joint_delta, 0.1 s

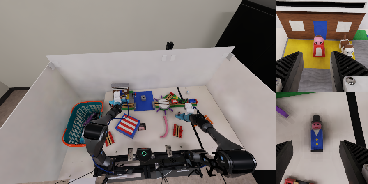R joints -2 72 -32 -7 26 13, 284 -307 58, 48 -7 -87, -14 -99 0, 66. L joints -16 103 -53 -41 -18 32, 489 212 93, 85 -1 -52, -1 -100 1, 36. Camera -68 77 866, 62 -3 -79, -7 -100 -1

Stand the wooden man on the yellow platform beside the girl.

R494556508489434504481 L500500500500500500501
